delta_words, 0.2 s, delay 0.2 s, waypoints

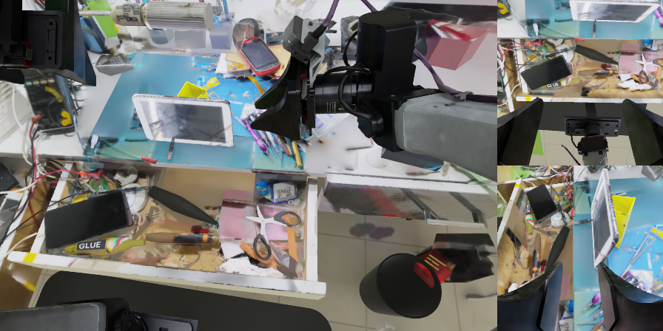R -11 412 304, -98 15 12, 14 9 99, 39. L -242 250 253, 5 88 48, 99 0 -10, 87. Camera 566, -6 89 45, 100 7 0

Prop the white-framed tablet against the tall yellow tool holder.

done
